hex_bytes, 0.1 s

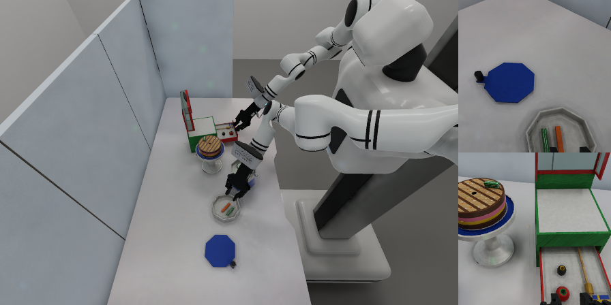R 35 637 679, -63 76 -14, -22 -1 98, 28. L 12 663 350, -41 81 -42, -73 -1 68, 30. Camera 730, 0 77 64, 100 0 0

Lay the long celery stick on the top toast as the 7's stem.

80080080080080080089F8127E682B82280A7D6893
